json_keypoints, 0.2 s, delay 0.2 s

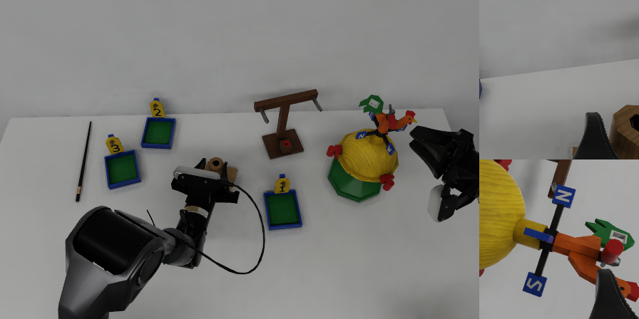R 357 -258 264, 81 53 -24, 6 34 94, 29. L 428 107 78, 94 -25 -21, -26 -96 -3, 44. Camera 18 67 782, 52 -2 -86, -4 -100 0
{"right": {"points": [259.9, -322.4, 293.6, 355.7, -266.7, 241.3, 358.6, -250.0, 287.7]}, "left": {"points": [314.1, 137.1, 102.6, 419.1, 76.0, 76.7, 436.0, 137.5, 78.6]}}

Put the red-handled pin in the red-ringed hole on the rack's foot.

{"right": {"points": [259.9, -322.4, 293.6, 355.8, -266.9, 241.1, 358.6, -249.9, 287.9]}, "left": {"points": [294.5, 143.0, 144.8, 399.7, 78.7, 129.6, 417.8, 140.3, 129.9]}}
